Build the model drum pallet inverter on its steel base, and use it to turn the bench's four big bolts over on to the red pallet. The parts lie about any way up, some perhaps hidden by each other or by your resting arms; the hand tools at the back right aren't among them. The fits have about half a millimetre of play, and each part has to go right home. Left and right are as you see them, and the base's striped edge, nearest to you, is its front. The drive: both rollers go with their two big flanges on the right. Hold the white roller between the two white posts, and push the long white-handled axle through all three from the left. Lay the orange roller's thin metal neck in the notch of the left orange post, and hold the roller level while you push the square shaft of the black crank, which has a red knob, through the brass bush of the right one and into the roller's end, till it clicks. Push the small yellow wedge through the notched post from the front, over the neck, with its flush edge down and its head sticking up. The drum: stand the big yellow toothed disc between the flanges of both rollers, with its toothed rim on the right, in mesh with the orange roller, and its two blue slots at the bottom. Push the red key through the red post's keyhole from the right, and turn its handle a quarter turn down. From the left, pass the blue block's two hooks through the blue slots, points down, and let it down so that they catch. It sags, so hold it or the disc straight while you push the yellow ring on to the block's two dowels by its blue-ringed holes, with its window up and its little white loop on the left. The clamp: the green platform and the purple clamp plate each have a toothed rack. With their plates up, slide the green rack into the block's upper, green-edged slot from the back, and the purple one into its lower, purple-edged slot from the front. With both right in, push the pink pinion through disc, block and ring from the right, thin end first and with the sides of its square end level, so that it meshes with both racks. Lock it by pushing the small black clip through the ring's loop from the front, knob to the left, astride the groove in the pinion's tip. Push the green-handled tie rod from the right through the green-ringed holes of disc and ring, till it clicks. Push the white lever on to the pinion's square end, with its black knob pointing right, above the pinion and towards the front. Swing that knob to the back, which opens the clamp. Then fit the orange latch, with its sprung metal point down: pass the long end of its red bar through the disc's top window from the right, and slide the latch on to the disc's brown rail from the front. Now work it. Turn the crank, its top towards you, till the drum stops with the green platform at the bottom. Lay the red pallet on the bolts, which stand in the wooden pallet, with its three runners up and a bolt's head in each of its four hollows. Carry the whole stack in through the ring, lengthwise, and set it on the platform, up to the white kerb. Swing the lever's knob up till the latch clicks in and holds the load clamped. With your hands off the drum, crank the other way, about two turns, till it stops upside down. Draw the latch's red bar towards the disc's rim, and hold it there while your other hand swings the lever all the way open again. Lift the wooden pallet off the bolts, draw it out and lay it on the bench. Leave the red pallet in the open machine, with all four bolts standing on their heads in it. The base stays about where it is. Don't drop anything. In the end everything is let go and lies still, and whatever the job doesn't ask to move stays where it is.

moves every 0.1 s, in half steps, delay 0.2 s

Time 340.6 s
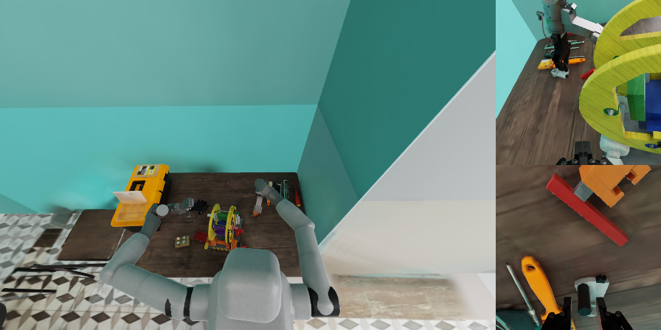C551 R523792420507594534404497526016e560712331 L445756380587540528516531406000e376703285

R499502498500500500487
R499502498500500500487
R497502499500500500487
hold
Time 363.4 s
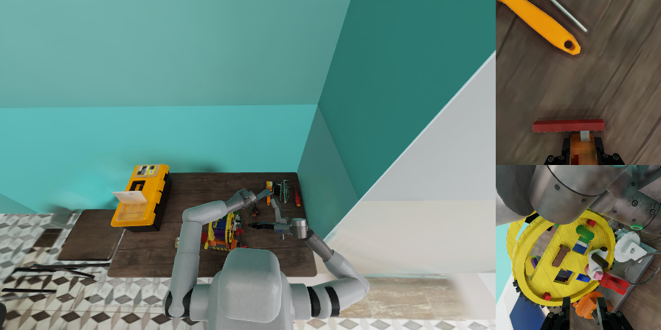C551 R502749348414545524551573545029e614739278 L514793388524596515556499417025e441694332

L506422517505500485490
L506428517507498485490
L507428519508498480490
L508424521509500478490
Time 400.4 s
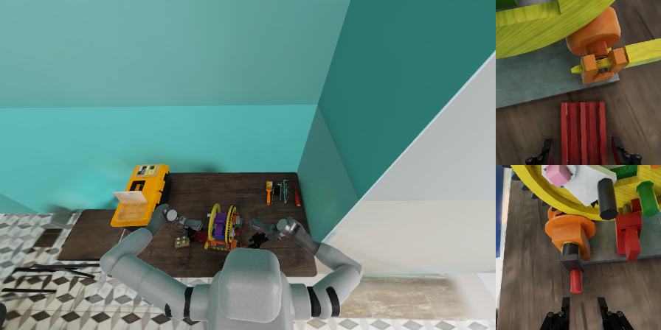C551 R500786334428568491513527596030e612736291 L425796349547587484468500405066e379694292

L503506497500502500460e499510496
L502504499500500500460
L501504497499500498460
L501504497500500500460
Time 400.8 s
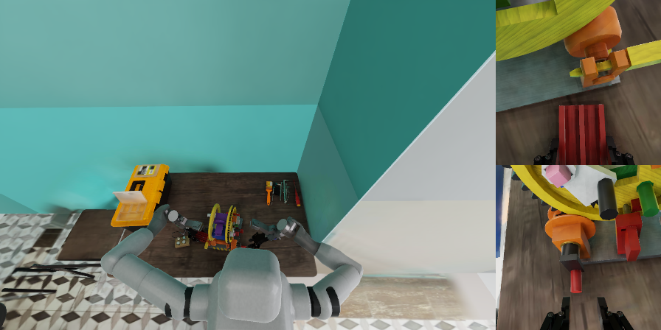C551 R500786334428568491513527596030e612736291 L425797349547587484467500406051e379695292

L499504498500500500460
L499504498
L499504498
L501504497
L501504497
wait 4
L488464496500496500490
L475424496500490500490
L460406500502482499490
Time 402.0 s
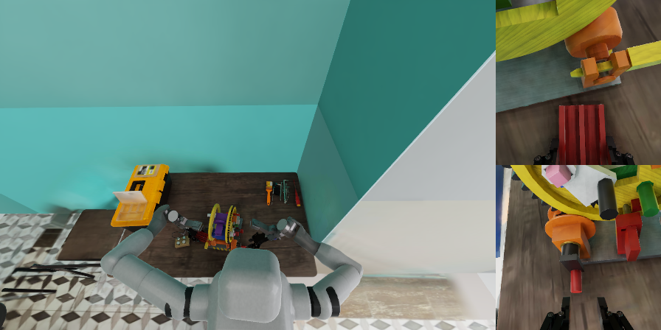C551 R500786334428568491513527596030e612736291 L424796347547587483468499405051e378695289

L451410499502478499490
L440430492500472500490
L438446493502468499490
L443476489502468499490
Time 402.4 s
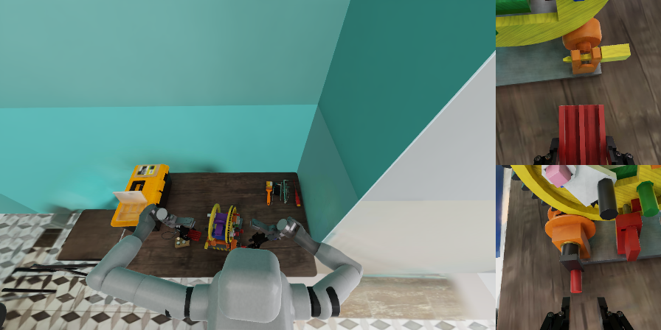C551 R500786334428568491513527596030e612736291 L414779345548587489483497401051e374693276

L453498489502472499490
L468504493500480500490
L476508494502484499490
L481510494504488500490
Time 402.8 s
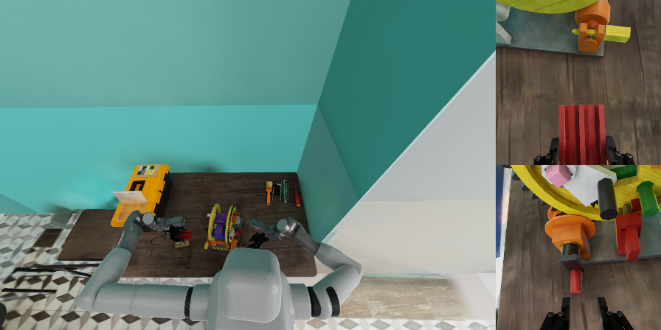C551 R500786334428568491513527596030e612736291 L405777343550587498501497400051e372695265

L482512492503490501490
L487510494500492500490
L489508493500494500490
L489508493502494499490
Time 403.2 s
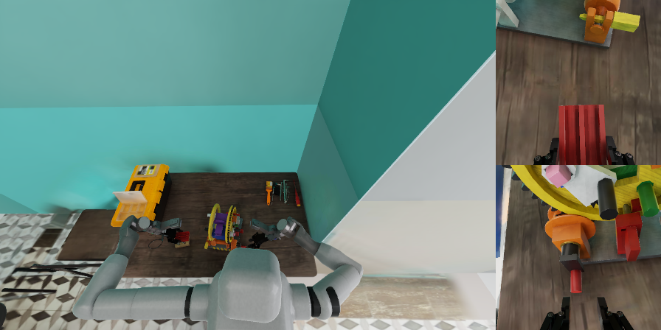C551 R500786334428568491513527596030e612736291 L401779342549587504510499401051e372697260

L487510494502494499490
L489510493500494500490
L492508495
L495504498
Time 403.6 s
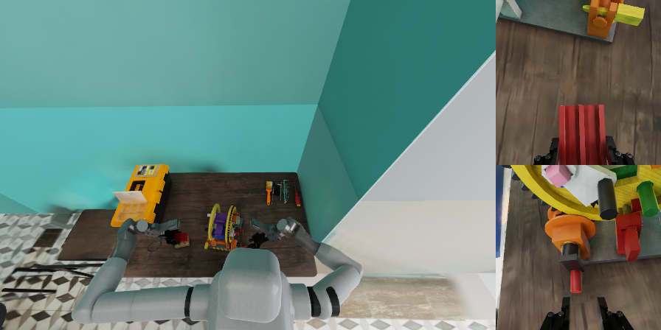C551 R500786334428568491513527596030e612736291 L399781341550587507514500401051e372697258

hold
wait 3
L491500499500486500490
L480500499500474500490
L476498498502468499490
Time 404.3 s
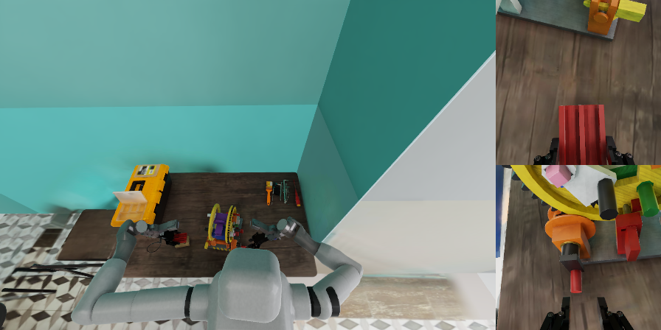C551 R500786334428568491513527596030e612736291 L397782340549587509519499402051e372698255

L479496501502468499490
L482494502502472499490
L486494503502476499490
L488494502502480499490
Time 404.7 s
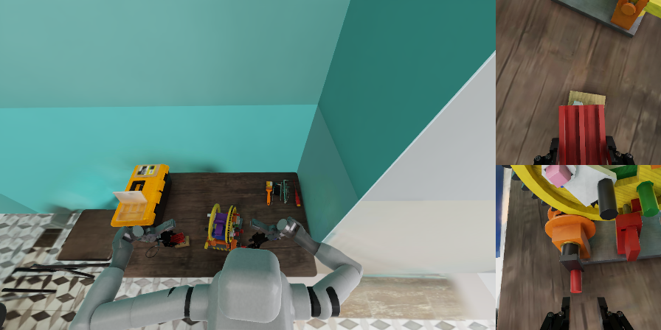C551 R500786334428568491513527596030e612736291 L392782340546587519540499408051e373700248

L488494502502480499490
L486494503503480501490e503492480
L485494501503480501490e504488482
L492500495498488501490
